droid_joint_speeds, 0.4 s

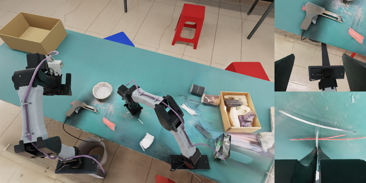R joints 46 131 102 -62 1 11, 273 -18 13, 0 -2 -100, 57 -82 1, 1. L joints 11 85 109 -87 6 11, 274 351 305, 46 -1 -89, -2 -100 0, 87. Camera -135 -22 978, 53 0 -85, 0 -100 0

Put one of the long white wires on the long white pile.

[-0.04, -0.13, -0.07, 0.02, -0.01, -0.05, 1.00, 0.00, 0.00, 0.00, 0.00, 0.00, 0.00, 0.00]
